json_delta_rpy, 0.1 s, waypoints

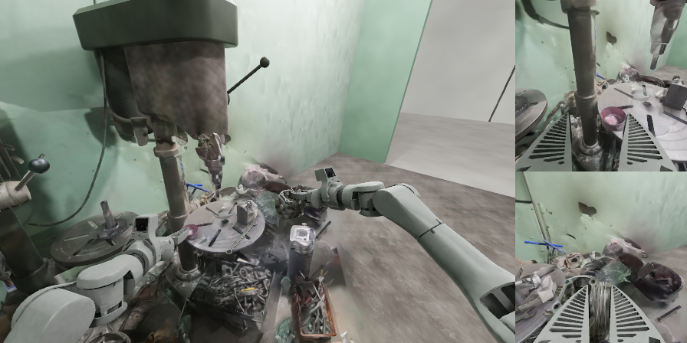R 767 -148 106, 80 39 -45, 43 -90 -2, 35. L 578 308 68, 91 5 -40, 6 -100 0, 94. Base. Camera 29 25 545, 91 -1 -42, 0 -100 1

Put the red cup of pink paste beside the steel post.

{"right": {"position": {"x": -0.8, "y": 0.5, "z": 0.2}, "rotation": {"roll": 0.0, "pitch": 0.0, "yaw": 0.5}, "grip": 0.00}, "left": {"position": {"x": 0.8, "y": -3.1, "z": -0.6}, "rotation": {"roll": 0.0, "pitch": -0.2, "yaw": 0.5}, "grip": 0.79}}
